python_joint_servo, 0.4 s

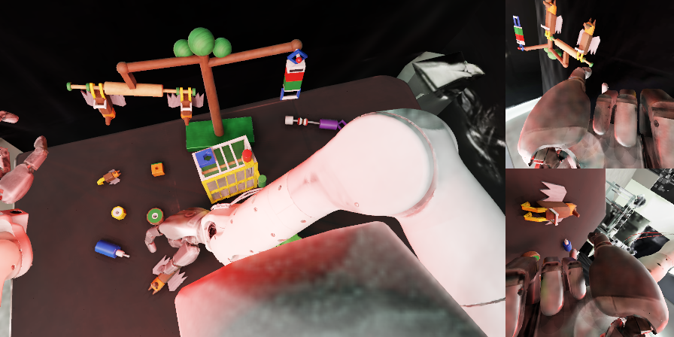R joints 110 10 -54 91 -10 -36 7, 307 213 101, -38 65 -66, -93 -26 27, 41, tips -47 -72 200, -42 -119 199, -23 -78 100, -3 -80 92, 15 -86 82. L joints 62 -80 19 97 -70 -40 5, 543 345 322, 74 -55 -38, 66 54 51, 42, tips -46 77 196, -45 127 198, -19 78 98, 0 79 93, 19 85 82. Camera 190 34 806, 35 -10 -93, -27 -96 0
right.servo_j([1.918, 0.180, -0.935, 1.593, -0.178, -0.633, 0.126])
right.gripper.move(0.041)
right.move_thumb(-0.047, -0.072, 0.200)
right.move_index(-0.042, -0.119, 0.199)
right.move_middle(-0.023, -0.078, 0.100)
right.move_ring(-0.003, -0.080, 0.092)
right.move_little(0.015, -0.086, 0.082)
left.servo_j([1.081, -1.400, 0.332, 1.693, -1.230, -0.702, 0.079])
left.gripper.move(0.042)
left.move_thumb(-0.046, 0.077, 0.196)
left.move_index(-0.045, 0.127, 0.198)
left.move_middle(-0.019, 0.078, 0.098)
left.move_ring(0.000, 0.079, 0.093)
left.move_little(0.019, 0.085, 0.082)

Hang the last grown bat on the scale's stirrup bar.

right.servo_j([1.846, 0.190, -0.829, 1.577, -0.897, -0.512, -0.344])
right.gripper.move(0.043)
right.move_index(-0.042, -0.118, 0.199)
left.gripper.move(0.044)
left.move_index(-0.045, 0.127, 0.197)
